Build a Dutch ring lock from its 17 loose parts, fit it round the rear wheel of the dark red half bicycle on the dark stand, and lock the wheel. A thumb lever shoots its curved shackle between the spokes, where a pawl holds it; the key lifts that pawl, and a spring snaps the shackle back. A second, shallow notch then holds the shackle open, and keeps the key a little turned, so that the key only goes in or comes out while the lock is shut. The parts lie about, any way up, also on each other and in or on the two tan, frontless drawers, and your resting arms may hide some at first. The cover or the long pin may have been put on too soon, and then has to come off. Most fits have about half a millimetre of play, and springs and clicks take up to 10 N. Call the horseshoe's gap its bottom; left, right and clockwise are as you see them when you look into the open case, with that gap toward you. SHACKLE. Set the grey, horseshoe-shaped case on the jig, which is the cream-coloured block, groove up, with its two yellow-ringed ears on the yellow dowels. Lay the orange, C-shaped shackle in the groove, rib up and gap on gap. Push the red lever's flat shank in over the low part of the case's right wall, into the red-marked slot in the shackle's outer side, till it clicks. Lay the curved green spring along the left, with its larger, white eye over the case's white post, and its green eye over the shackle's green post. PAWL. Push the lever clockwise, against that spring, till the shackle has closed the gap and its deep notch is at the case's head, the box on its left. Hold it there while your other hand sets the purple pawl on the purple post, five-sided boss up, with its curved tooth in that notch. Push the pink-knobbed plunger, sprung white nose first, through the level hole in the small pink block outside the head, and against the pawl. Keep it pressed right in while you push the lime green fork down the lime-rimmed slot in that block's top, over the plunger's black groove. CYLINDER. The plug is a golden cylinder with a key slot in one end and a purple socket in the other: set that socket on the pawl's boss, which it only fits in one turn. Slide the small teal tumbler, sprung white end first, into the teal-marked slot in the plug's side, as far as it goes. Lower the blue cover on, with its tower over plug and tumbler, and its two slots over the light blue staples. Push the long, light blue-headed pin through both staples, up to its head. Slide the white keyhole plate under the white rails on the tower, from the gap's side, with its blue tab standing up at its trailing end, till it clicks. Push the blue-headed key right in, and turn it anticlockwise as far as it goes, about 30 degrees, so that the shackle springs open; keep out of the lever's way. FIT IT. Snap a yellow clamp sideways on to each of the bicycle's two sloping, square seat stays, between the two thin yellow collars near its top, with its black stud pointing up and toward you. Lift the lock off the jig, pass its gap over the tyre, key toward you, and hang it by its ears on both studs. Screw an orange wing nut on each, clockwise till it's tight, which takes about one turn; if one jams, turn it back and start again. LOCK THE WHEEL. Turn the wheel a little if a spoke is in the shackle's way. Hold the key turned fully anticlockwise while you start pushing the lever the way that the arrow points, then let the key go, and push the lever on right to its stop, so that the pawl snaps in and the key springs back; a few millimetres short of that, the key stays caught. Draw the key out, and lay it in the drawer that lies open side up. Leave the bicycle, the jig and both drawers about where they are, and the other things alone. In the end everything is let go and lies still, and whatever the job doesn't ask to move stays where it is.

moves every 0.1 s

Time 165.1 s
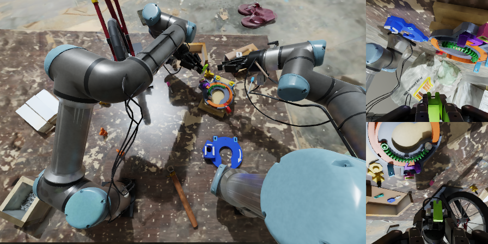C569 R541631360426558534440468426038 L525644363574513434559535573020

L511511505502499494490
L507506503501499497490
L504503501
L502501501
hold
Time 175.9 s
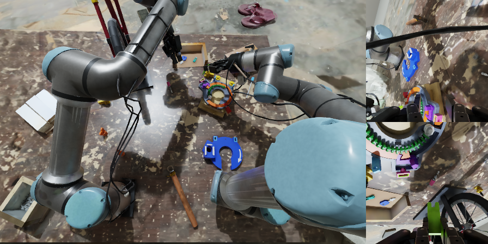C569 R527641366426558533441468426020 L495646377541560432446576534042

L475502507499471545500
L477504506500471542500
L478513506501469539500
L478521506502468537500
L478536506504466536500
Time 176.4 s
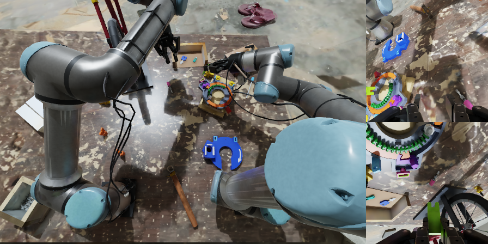C569 R527641366426558533441468426020 L488650379531576442411544511042

L478549506505464535500
L479558506506464533500
L480563506507464531500
L482559505506468526500
L484554504506472522500
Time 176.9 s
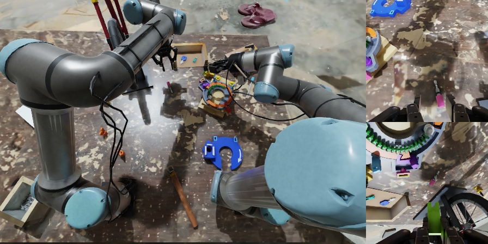C569 R527641366426558533441468426020 L482666381521587456403512478042

L488542503505479517500
L491532502504484513500
L494521501502490508500
L496512501501494505500
L498506500501497503500
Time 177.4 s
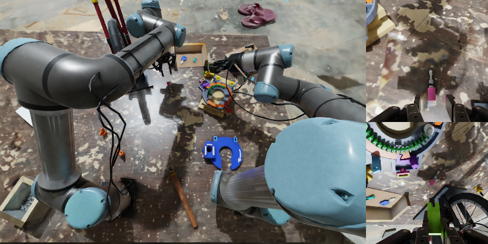C569 R527641366426558533441468426020 L479676381516591462407501463042

L499503500
hold
hold
hold
hold
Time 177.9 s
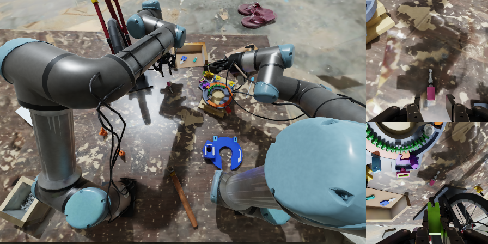C569 R527641366426558533441468426020 L479676381515591463408500462042

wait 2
L500505500
L500512499
L501524498
L502535496
L503540493
L504541490
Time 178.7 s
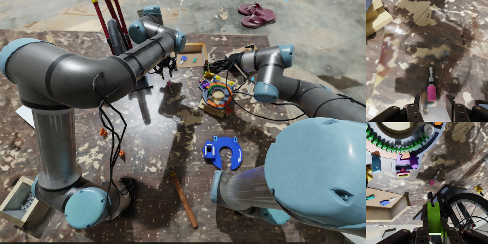C569 R527641366426558533441468426020 L479683381515592463407500462042

L504535490
L503530490
L503524492
L503520493
L502514495
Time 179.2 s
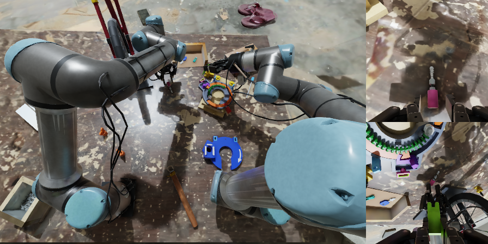C569 R527641366426558533441468426020 L480691378515592463407500462042

L501510496
L501507498
L500505498
L500504499
L500503499
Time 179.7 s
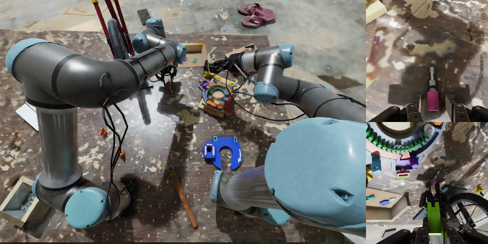C569 R527641366426558533441468426020 L480692378515592463407500462042

L500503499
hold
hold
hold
hold
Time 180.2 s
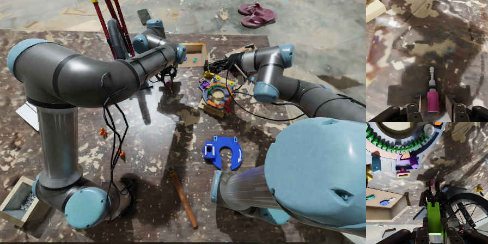C569 R527641366426558533441468426020 L481693377515591463407500462042

hold
hold
L500499501500500500460
L500499501500500500460
L500499500500500500460
hold
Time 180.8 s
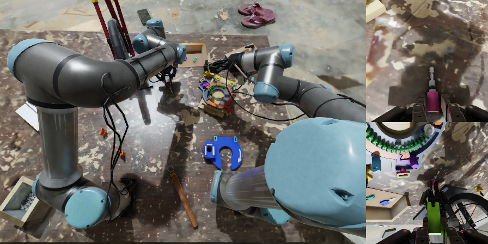C569 R527641366426558533441468426020 L480693377515591462407500462023

L500499501500500500471
L500499501500500499483
L500499501500500499483
L500500500500500500483
hold
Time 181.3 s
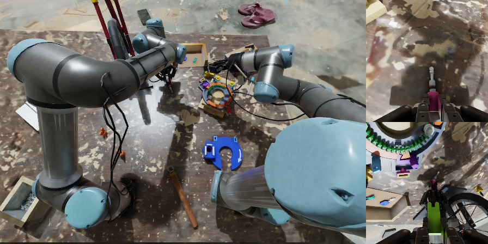C569 R527641366426558533441468426020 L481693377516591463408500462017

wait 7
L500494500
L500488500
L501477500
L502467501
L507464503500498499490
L511464504500497499490
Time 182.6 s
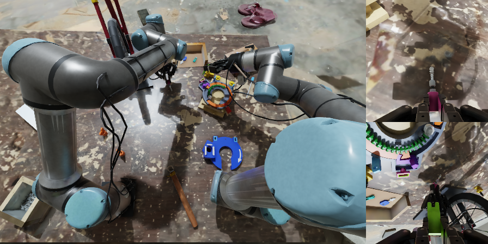C569 R527641366426558533441468426020 L481687377515591462408500462017

L521468506499495498490
L529471508499493498490
L544472512497490497490
L555473515497488497490
R500504502501502498490 L566473518495486497490
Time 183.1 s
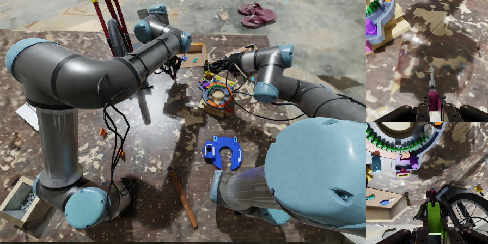C569 R527641366426558534441468426020 L491678380521590462411501454017

R501508503502503496490 L574473520495484497490
R501518507503505492490 L571475519495484497490
R501526510505507489490 L567477518495485497490
R501536514507510484490 L554485514496488497490
R501543518509512481490 L543491512497491498490
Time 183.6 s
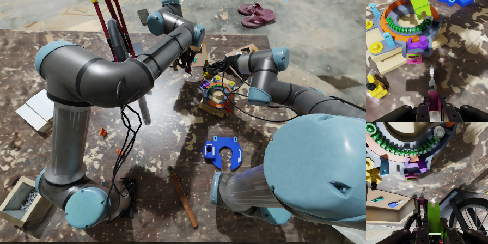C569 R527647369434563540434477428020 L510672386529588461419501441017

R501544518510512481490 L530501508498494498490
R501542518510512481490 L520509506499496499490
R501534515508510485490 L512515503
R501527511506508488490 L508518503
R500518507504506492490 L504515502
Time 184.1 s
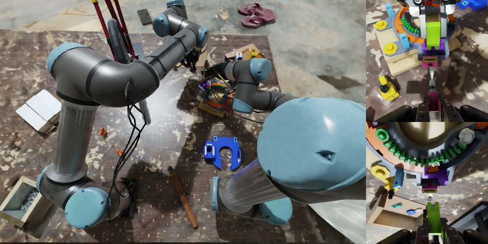C569 R528658374451569553424496435020 L517674388532587462422501437017

R500511504502504495490 L502511500
R500507502501502497490 L501507500
R500504501 L501504500
R500503500 L501502500
hold
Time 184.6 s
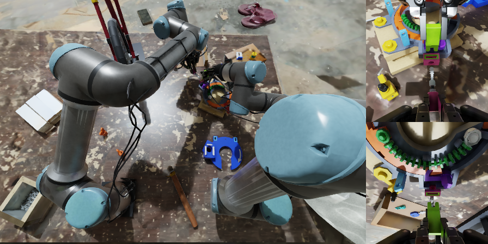C569 R528660374454570555423500436020 L517676388532587462422501437017

hold
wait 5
L500500499
L501500498
L502500497
L502499497
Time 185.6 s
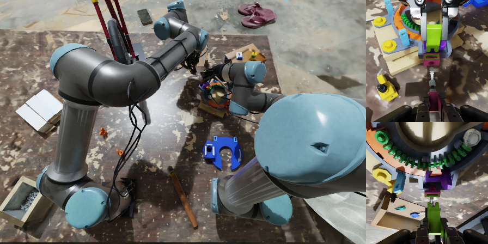C569 R527660374454570555423500436020 L517677387532587461422501437017

L502498497
L502497497
L502497498
L502497498
L502497498
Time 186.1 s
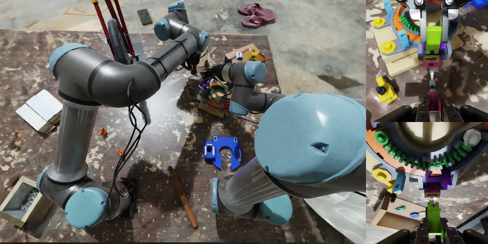C569 R528660374454570555423500436020 L518677387532587461422500437017

L503497497
L502497498
L502497498
L502497498
L502497497
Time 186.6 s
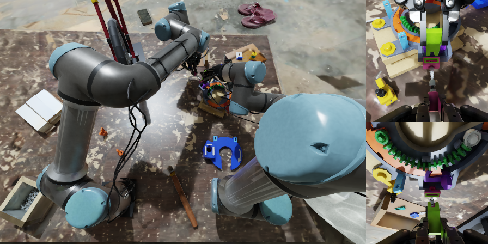C569 R528660374454570555423500436020 L518677386532587461422500437017

L502497498
L502497498
L501497499
L501497500
L500497500
L500498500
L500498500
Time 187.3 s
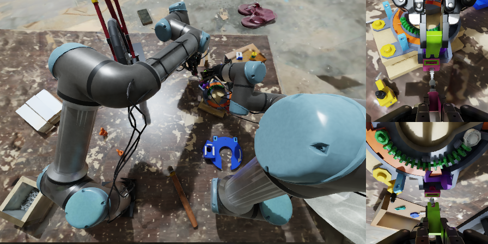C569 R528660374454570555423500436020 L519677385532587461422501437017

hold
hold
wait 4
L502500498
L504500495
L507500492
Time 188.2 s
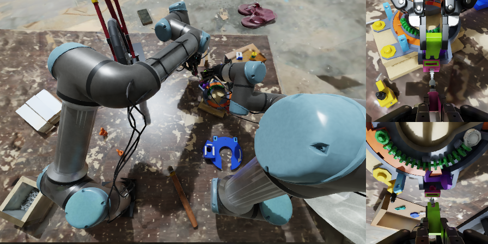C569 R528660374455570555423500436020 L519676385532587462422501437017

L508500490
L507500492
L506500492
L506500492
L505500493
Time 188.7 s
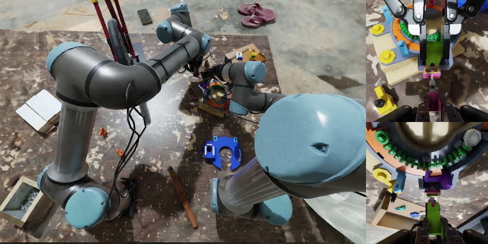C569 R528660374455570555423500436020 L521676382532587462422501437017

L506500493
L506500493
L505500493
L504500494
L504500495
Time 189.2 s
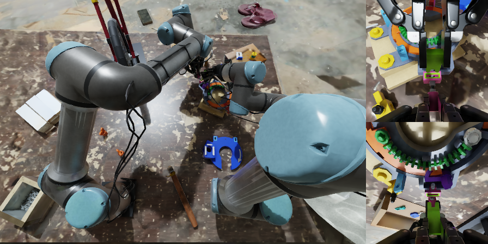C569 R528660374455570555423500436020 L523677380532587462422501437017

L504500495
L504500495
L504500495
L503499497
L503499497
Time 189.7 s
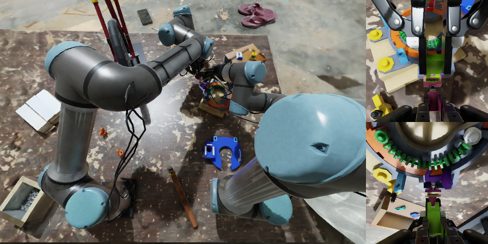C569 R528660374455570555423500436020 L524677379532587462422501437017

L503499497
L503500497
L502500497
L502500497
L502500497
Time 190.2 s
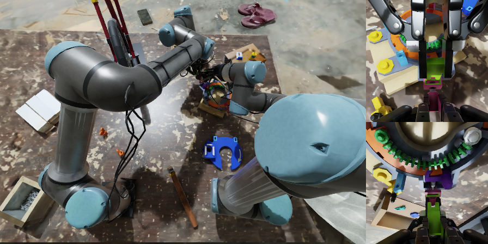C569 R528660374455570555423500436020 L525676378532587462422501437017

L503500497
L503500497
L503500497
L503500497
L503500497
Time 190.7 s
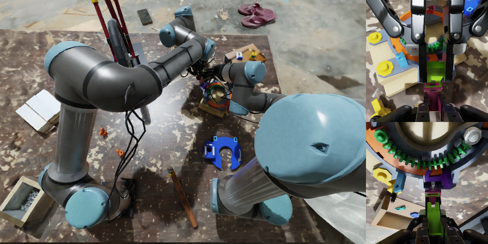C569 R528660374455570555423500436020 L525676377532587462422501437017

L502500497
L502500498
L501500498
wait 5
R500502500
R500504499500499500490
R500505499
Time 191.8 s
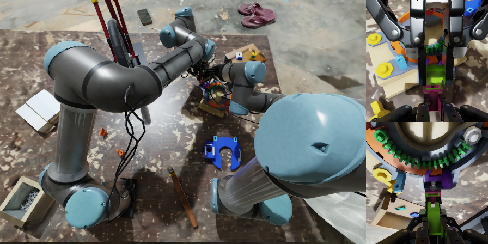C569 R528660374454570555423500436020 L526677377532587462422501437017

R500506499
R500506499
R500506499
R500506499500499500490
R499506499
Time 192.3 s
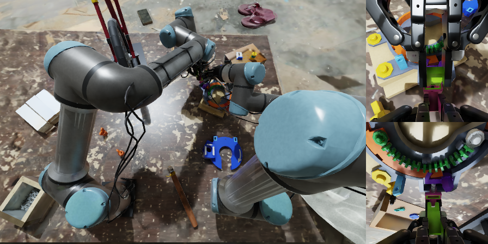C569 R528662374454570555423500436020 L526677377532587462422501437017

R499505499
R499505499
R500505499
R500505499
R500505499
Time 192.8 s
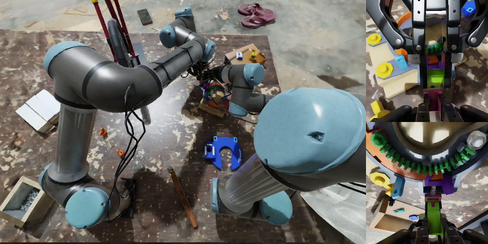C569 R527663374454570554424500435020 L526677377532587462422501437017

R500505499
R500505499
R500504499
R500504499
R500505499
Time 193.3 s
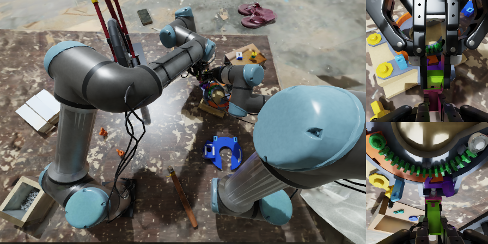C569 R528664374454570554424500435020 L526677377532587462422501437017

R500505500
R500504500
R500503500
R500502499
R500502499
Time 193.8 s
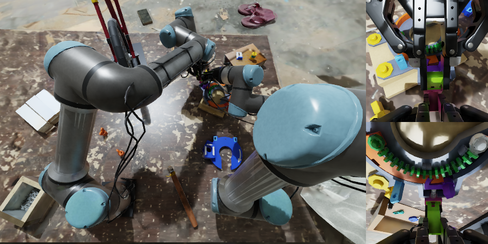C569 R527665374454570554424500435020 L526677377532587462422501437017

R500502499
R500502499
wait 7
R500502500
R500503500
R500504500
R500505500
R500505500
R500505500
